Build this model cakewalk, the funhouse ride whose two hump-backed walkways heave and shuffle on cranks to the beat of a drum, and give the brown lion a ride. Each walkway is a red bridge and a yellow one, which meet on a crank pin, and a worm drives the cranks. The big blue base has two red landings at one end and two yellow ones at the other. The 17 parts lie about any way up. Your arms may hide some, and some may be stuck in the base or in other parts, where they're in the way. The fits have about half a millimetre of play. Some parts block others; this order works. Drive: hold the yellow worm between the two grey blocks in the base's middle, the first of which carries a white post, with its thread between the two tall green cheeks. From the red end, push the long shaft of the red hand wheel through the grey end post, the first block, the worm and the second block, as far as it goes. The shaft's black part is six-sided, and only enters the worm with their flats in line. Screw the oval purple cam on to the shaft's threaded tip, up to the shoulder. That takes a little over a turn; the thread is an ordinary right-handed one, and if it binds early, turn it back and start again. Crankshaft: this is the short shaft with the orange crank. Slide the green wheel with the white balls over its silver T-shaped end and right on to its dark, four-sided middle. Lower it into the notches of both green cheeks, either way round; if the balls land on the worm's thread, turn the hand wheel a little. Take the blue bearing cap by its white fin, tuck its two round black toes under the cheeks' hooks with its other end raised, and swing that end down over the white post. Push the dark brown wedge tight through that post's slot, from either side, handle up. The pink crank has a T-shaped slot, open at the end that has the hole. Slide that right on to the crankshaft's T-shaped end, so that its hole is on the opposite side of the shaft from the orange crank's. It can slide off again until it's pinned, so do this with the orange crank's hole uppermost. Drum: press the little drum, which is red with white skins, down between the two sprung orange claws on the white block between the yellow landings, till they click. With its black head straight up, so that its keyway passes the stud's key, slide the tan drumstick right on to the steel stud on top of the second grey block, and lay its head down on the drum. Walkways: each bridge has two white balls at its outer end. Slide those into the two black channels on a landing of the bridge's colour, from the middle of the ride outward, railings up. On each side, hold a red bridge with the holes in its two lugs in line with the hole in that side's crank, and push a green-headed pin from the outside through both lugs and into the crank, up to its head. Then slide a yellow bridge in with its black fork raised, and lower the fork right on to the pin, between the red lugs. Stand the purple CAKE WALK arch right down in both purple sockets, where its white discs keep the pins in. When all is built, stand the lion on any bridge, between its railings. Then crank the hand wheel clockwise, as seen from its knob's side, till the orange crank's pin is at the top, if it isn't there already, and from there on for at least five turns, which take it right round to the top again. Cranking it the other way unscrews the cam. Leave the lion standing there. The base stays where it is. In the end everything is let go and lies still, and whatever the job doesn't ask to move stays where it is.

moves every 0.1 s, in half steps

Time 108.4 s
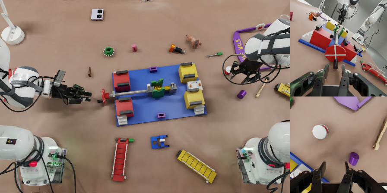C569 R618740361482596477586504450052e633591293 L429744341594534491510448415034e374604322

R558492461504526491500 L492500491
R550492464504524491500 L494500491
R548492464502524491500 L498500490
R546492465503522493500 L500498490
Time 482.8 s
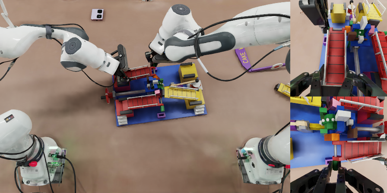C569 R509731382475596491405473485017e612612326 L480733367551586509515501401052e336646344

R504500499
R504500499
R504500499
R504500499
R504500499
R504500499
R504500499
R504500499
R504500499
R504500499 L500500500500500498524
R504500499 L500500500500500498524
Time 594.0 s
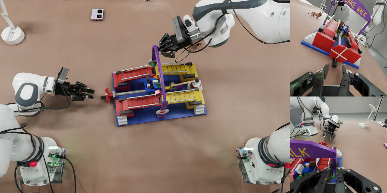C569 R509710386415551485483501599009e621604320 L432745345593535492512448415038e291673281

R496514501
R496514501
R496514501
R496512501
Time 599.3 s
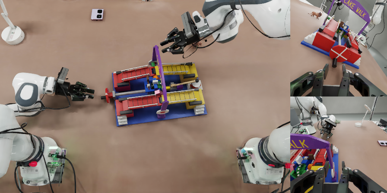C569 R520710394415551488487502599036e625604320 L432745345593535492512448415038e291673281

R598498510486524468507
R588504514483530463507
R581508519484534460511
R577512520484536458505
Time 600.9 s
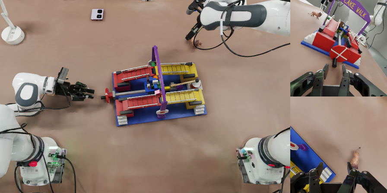C569 R558720420473596508563511577067e620603317 L432745345593535492512448415038e291673281

R565530553481538463500
R563528553481538463500
R546520540485528472500
R542524537487524476500
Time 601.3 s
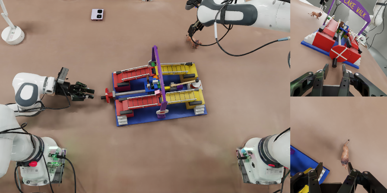C569 R565724426488599504576506565068e616608323 L432745345593535492512448415038e291673281

R540526531490520478500
R544526526490520478500
R536518520492516481500
R527518511493510485500
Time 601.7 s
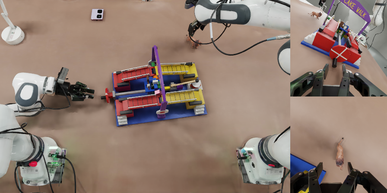C569 R568728430495600502581503558068e614612327 L432745345593535492512448415038e291673281

R522516506496506489500
R521516502496504491500
R522516500497504493500
R522512500497504493500
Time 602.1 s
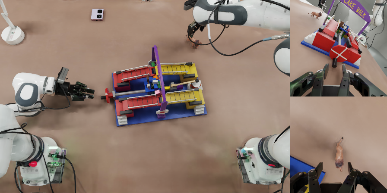C569 R568731430497600500581502558068e613614328 L432745345593535492512448415038e291673281

R523512502497504493500
R521514502499504494500
R521512504499504494500
R519508505499504494500
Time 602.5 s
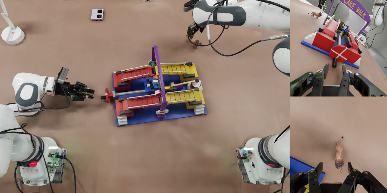C569 R569733429497600500581503558068e613614329 L432745345593535492512448415038e291673281

R520504506499504494500
R518500507501504494500
R518500507501504494500
R520500506501504494500
R519500505501504494500
R519500505501504494500
R519500505501504494500
R519500505501504494500
R519500505501504494500
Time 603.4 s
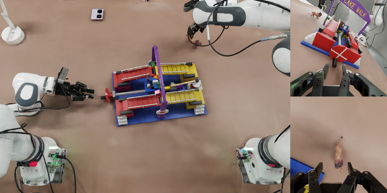C569 R569733430498600500582502557068e613615329 L432745345593535492512448415038e291673281

R515500503
R511500502
R506500499
hold
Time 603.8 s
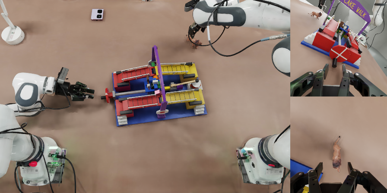C569 R571733430500600500582500557068e612615329 L432745345593535492512448415038e291673281

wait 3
R503518495
R501536494
R501550494
R501558494
R501556496
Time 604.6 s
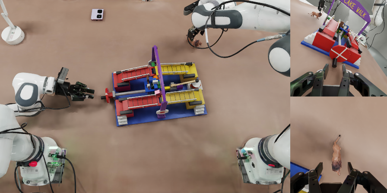C569 R571740430500600499583500556068e611617331 L432745345593535492512448415038e291673281

R501550496
R501542496
R501534496
R499522496
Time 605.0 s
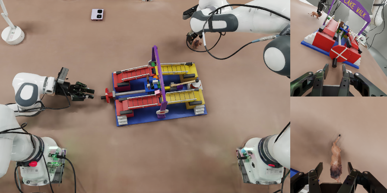C569 R571747430501600499582500557068e610620333 L432745345593535492512448415038e291673281

R499518496
R499516496
R500514498
R500516498
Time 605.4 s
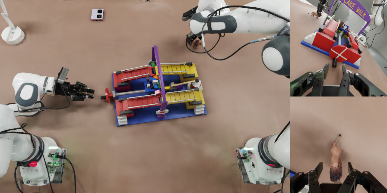C569 R571749429501600499582500557068e610621334 L432745345593535492512448415038e291673281

R502516498
R500514498
R500512498
R500508498
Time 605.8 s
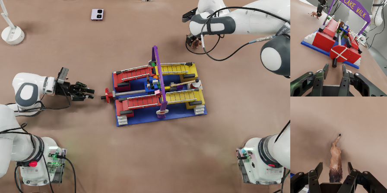C569 R571751429501600499582500557068e610622335 L432745345593535492512448415038e291673281

R500504498
hold
hold
hold
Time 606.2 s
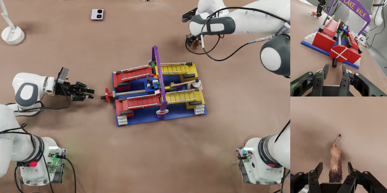C569 R571751430500600500582500557068e610622335 L432745345593535492512448415038e291673281

R501502496
R501502494
R501502494
R501500496
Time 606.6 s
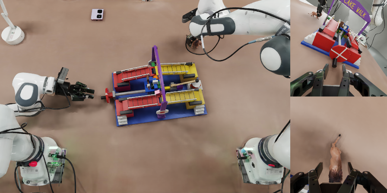C569 R571752429500600500583500556068e610622335 L432745345593535492512448415038e291673281

R501498496
R500496498
R500494498
R500494498
R500492498
R500488498
R500488498498498502460
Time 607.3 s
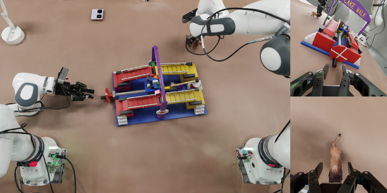C569 R571752429500600500583500556068e610622335 L432745345593535492512448415038e291673281

R500488498498498502460
R500488498498498502460
R500488498498498502460
R500488498498498502460
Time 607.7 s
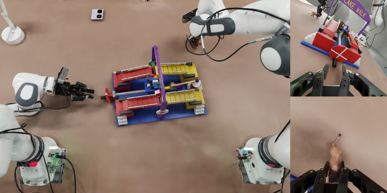C569 R571752429500600500583500556033e610622335 L432745345593535492512448415038e291673281

R500488498498498500467
R502488498500498500467
R502488498500498500467
R502488498
R502490498
R502490498
R502490498
R502490498
R502490498
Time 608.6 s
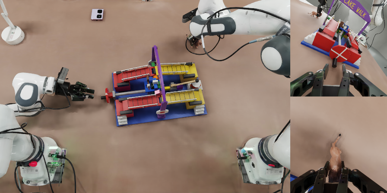C569 R571752430500600500583500556033e610622335 L432745345593535492512448415038e291673281

R502492498
R501494496
R503498495
R503500493
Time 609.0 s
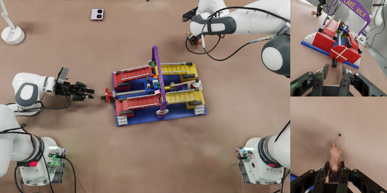C569 R571751430500600501582500557033e610622335 L432745345593535492512448415038e291673281

R503500493
R503500493
R503500493
R503500493
R503500493
R503500493
R503500495
hold
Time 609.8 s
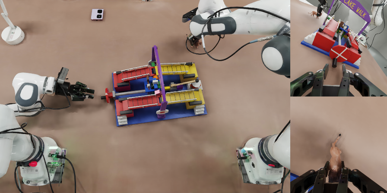C569 R571751429500600500582500557033e610621334 L432745345593535492512448415038e291673281

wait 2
R500476500
R500452500
R497416493500496502490
R492388487500492502490
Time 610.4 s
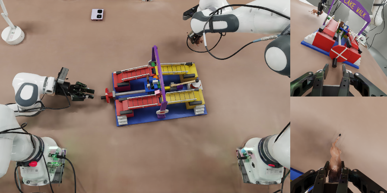C569 R571744429500600500581500558033e611618332 L432745345593535492512448415038e291673281

R481396465501478504490
R471416442501464506490
R466440425501456508490
R464456417502452510490
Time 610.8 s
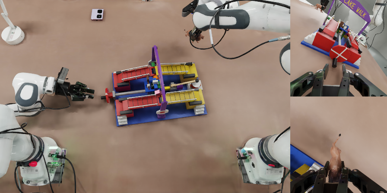C569 R566730422497600499569503572033e614610324 L432745345593535492512448415038e291673281

R464462419504450509490
R463460423506450511490
R460458428507450513490
R458454429507452515490
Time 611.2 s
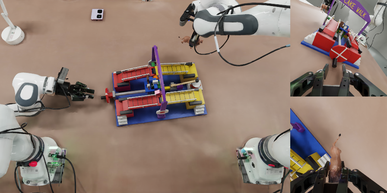C569 R561724409494600499546504589033e617603316 L432745345593535492512448415038e291673281

R456454429505452515490
R454452429503454518490
R452452430503454518490
R450450430503454518490
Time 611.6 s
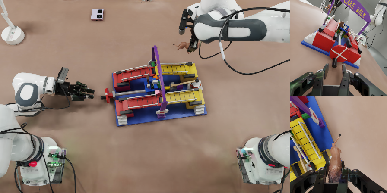C569 R555718397490599498520504598033e620598308 L432745345593535492512448415038e291673281

R450450430503454518490
R452450430503454518490
R456458427503458516490
R462468428501464514490
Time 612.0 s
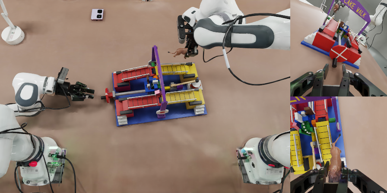C569 R549712386486599496494503600033e621594300 L432745345593535492512448415038e291673281

R471478444500476512490
R480496457498488511490
R484510468498498509490
R483516477500502508490
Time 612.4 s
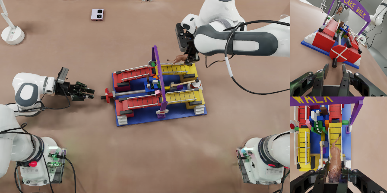C569 R548712378486599494484504599033e622593295 L432745345593535492512448415038e291673281

R479518488500504510490
R475516495502504510490
R474512501502504510490
R472506505502504510490
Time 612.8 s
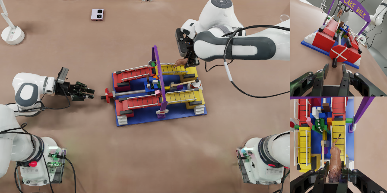C569 R549716375486599494484504599033e622593295 L432745345593535492512448415038e291673281

R471508509500506510490
R469510510500506510490
R470510512500506510490
R468510512500506510490
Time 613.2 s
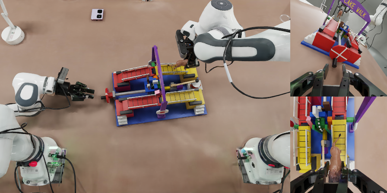C569 R549717374486599494484503599033e622593295 L432745345593535492512448415038e291673281

R466512513500506510490
R464510515500506510490
R464508515500506510490
R465506517500506510490
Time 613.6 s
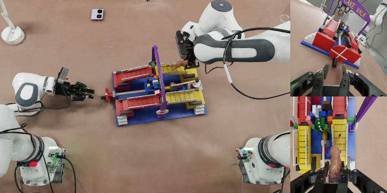C569 R549718374486599495484503599033e622593295 L432745345593535492512448415038e291673281

R465506517500506510490
R466506516500506510490
R466506515500506510490
R466506515498506511490
R466504515498506511490
R466504516498506511490
R466504516498506511490
R466504516498506511490
R466504516498506511490
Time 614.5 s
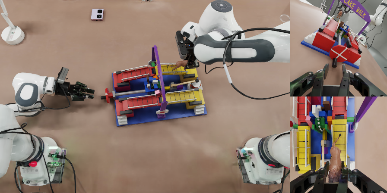C569 R549718374485599495484503599033e622593295 L432745345593535492512448415038e291673281

R466504516500504510490
R470504516500504508490
R476504515
R480502512
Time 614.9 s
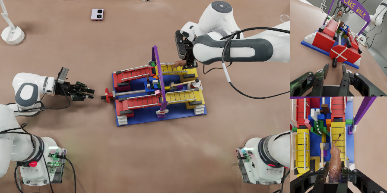C569 R547719375483598495485502599033e622593296 L432745345593535492512448415038e291673281

R482500514
R482500514
R482500514
R482500514
R482500514
R482500514
R486500513
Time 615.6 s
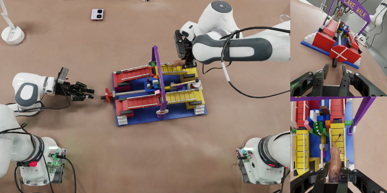C569 R545718375482598495486502599033e621593296 L432745345593535492512448415038e291673281

R490500510
R495500507
R496500503
R498498502
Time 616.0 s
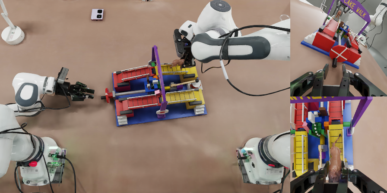C569 R545719376481598495486503599033e621594298 L432745345593535492512448415038e291673281

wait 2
R500504500498500498490
R498510500
R498518500
R496522501
R496522501
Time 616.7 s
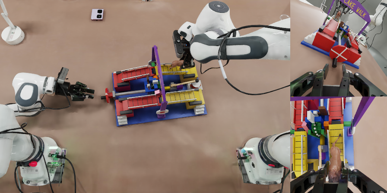C569 R544721376482598494486504599033e620595299 L432745345593535492512448415038e291673281

R496522503
R496514503
R498512502
R498510502
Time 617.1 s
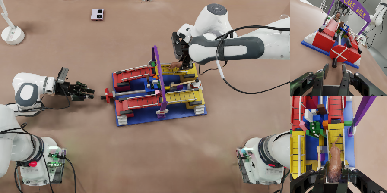C569 R543724376481598493486504599033e619595301 L432745345593535492512448415038e291673281

R501508504
R500508502
R500508502
R500508502
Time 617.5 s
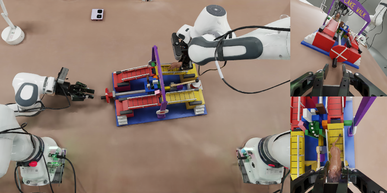C569 R543725376481598493486504599033e619596302 L432745345593535492512448415038e291673281

R500506502
R503504504
R503500504
R503500504
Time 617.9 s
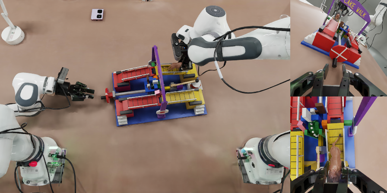C569 R543726376481598493486504599033e619596302 L432745345593535492512448415038e291673281

R503498504
R505500503
R505500503
R505500503
R505500503
R504500501
R502500502
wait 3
R502502502
R502504502
R502504502
R502504502
R502504502
R502502502
hold
hold
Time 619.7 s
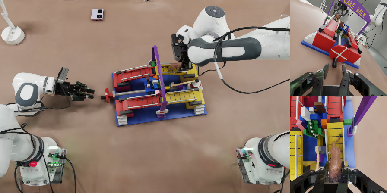C569 R543726376482598494486504599033e618596303 L432745345593535492512448415038e291673281

hold
R502500500500500498533
R502500500500500498533
R500500500500500500533
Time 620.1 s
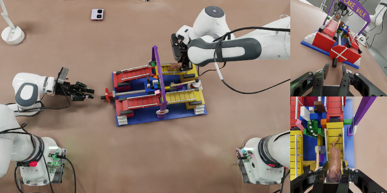C569 R543726376482598494486504599045e618596303 L432745345593535492512448415038e291673281

R500500500500500500527
R502500500498500500515
hold
hold
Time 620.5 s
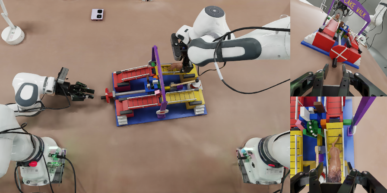C569 R543726376482598494486504599066e618596303 L432745345593535492512448415038e291673281

hold
hold
hold
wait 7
Le502474520
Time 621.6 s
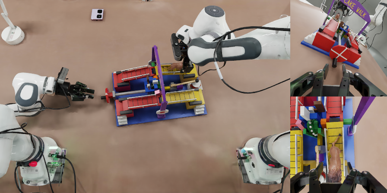C569 R543726376483598493486504599066e618596303 L432745345593535491512448415038e291672282

Le505452538
Le508428555
Le515406566
L497506494503502507500e520392572
